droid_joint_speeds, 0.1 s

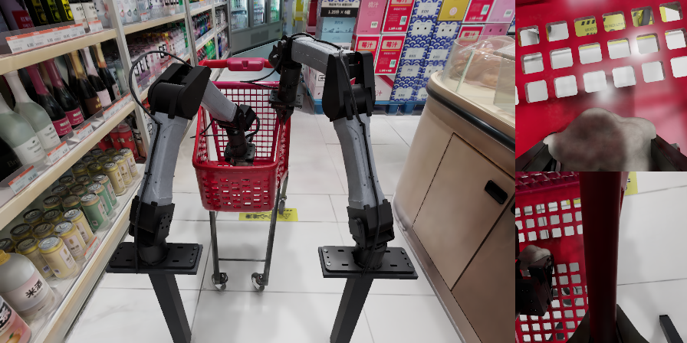R joints 24 122 125 -79 1 31, 422 -66 609, 22 8 -97, -11 -99 -11, 10. L joints -24 121 78 -25 -5 -14, 433 73 427, 37 -7 -93, -15 -99 1, 56. Camera -424 -10 971, 83 3 -56, 3 -100 -1

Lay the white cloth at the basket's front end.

[0.00, 0.00, 0.00, 0.00, 0.00, 0.00, 1.00, -0.14, -0.38, -0.46, -0.03, 0.00, -0.13, 0.49]
